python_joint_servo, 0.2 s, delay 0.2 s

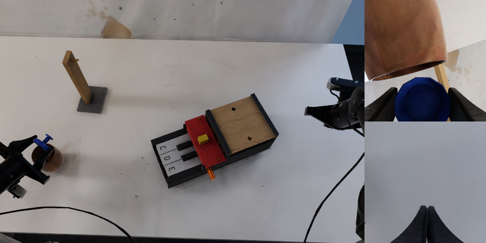R joints -19 102 -73 0 49 -2, 388 -388 132, 28 -8 -96, -23 -97 2, 0. L joints 55 103 -33 -88 66 -10, 300 409 110, 83 -35 -44, 49 82 29, 50. Camera -7 6 875, 46 2 -89, 3 -100 0
right.servo_j([-0.332, 1.780, -1.273, 0.008, 0.857, -0.034])
right.gripper.move(0.000)
left.servo_j([0.968, 1.791, -0.570, -1.529, 1.150, -0.176])
left.gripper.move(0.050)

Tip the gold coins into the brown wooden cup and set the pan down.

left.servo_j([0.821, 1.608, -0.644, -1.340, 0.925, -0.353])
left.gripper.move(0.045)
